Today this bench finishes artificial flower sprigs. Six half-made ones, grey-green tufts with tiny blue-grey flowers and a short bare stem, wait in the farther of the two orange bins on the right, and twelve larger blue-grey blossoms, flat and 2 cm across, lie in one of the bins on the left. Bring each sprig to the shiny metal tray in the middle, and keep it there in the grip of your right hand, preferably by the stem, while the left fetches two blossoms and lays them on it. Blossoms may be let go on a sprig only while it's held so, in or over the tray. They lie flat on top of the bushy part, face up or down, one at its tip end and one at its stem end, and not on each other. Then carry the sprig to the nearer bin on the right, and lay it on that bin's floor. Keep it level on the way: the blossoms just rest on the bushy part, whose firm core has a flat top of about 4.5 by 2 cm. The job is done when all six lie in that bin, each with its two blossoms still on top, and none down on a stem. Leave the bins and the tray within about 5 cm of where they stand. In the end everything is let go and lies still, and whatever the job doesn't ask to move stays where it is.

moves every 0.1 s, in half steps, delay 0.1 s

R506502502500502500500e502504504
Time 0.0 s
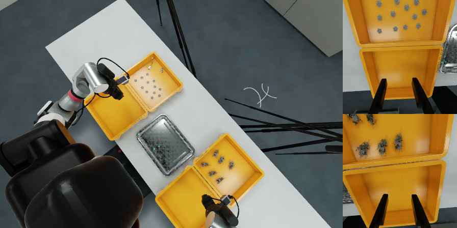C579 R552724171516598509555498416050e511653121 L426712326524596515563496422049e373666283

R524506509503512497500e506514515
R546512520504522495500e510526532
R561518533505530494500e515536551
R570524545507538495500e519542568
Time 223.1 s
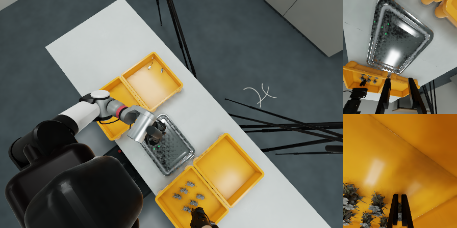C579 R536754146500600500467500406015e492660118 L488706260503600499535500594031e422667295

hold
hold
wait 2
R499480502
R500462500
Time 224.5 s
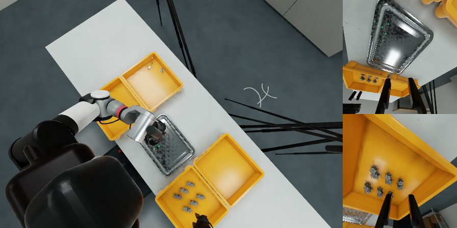C579 R536729146500600500467500406036e491650110 L488706260503600499535500594031e422667295

hold
hold
hold
hold
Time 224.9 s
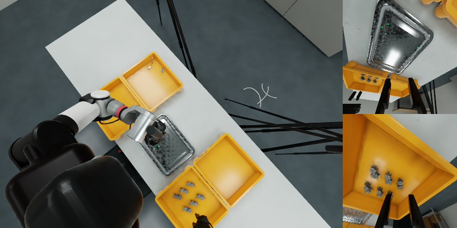C579 R536729146500600500467500406036e491650110 L488706260503600499535500594031e422667295

hold
hold
hold
hold
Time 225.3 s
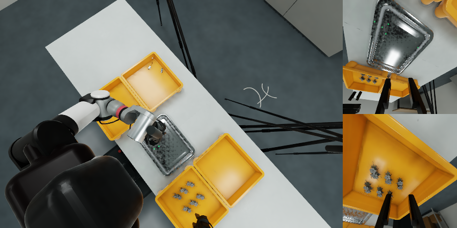C579 R536729146500600500467500406036e491650110 L488706260503600499535500594031e422667295

hold
hold
hold
hold
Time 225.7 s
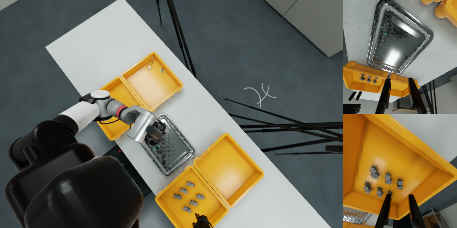C579 R536729146500600500467500406036e491650110 L488706260503600499535500594031e422667295

done
